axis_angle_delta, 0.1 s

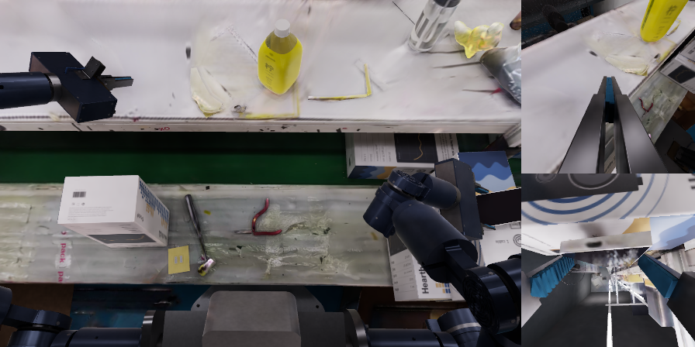R 300 -519 443, 0 -81 -59, 100 -3 3, 80. L 544 282 582, 53 -53 -66, -70 -72 1, 0. Camera 74 -10 1261, 36 0 -93, 0 -100 0

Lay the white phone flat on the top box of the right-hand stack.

right position: 0.0 -0.1 -1.0; rotation: -0.69 0.58 0.44 0.1; gripper: 3.9
